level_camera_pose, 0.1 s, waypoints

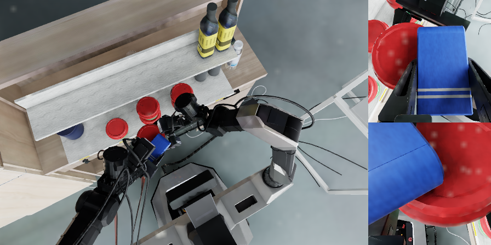R -101 792 179, -86 39 -33, -35 0 94, 75. L -91 728 129, 49 62 62, 78 1 -63, 50. Camera 1117, 0 96 29, 100 0 0
R475698295414539467465500594075 L477682282549562562578501437050

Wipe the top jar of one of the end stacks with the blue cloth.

R475699295414539467465501594058 L475680281549564559577499437032
